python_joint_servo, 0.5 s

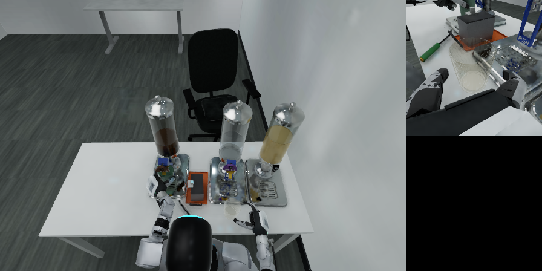R joints 30 -36 1 15 2 -34 -6, 249 -217 84, 47 81 -35, 87 -50 0, 89, tips 12 83 174, 11 193 177, -1 112 104, -22 117 102, -41 127 102. L joints -16 8 -10 10 10 39 36, 439 189 98, 83 -45 -33, 48 88 3, 80, tips 13 90 167, 18 190 178, 17 112 102, 38 117 97, 57 126 94. Camera -128 -36 1108, 65 2 -76, 4 -100 0
right.servo_j([0.526, -0.634, 0.014, 0.264, 0.033, -0.601, -0.112])
right.gripper.move(0.089)
right.move_thumb(0.012, 0.083, 0.174)
right.move_index(0.011, 0.193, 0.177)
right.move_middle(-0.001, 0.112, 0.104)
right.move_ring(-0.022, 0.117, 0.102)
right.move_little(-0.041, 0.127, 0.102)
left.servo_j([-0.273, 0.143, -0.170, 0.167, 0.178, 0.677, 0.630])
left.gripper.move(0.080)
left.move_thumb(0.013, 0.090, 0.167)
left.move_index(0.018, 0.190, 0.178)
left.move_middle(0.017, 0.112, 0.102)
left.move_ring(0.038, 0.117, 0.097)
left.move_little(0.057, 0.126, 0.094)

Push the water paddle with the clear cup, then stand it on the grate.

right.gripper.move(0.096)
right.move_index(0.011, 0.192, 0.177)
left.servo_j([-0.282, 0.146, -0.170, 0.181, 0.171, 0.655, 0.627])
left.gripper.move(0.034)
left.move_thumb(0.013, 0.089, 0.167)
left.move_little(0.057, 0.126, 0.093)
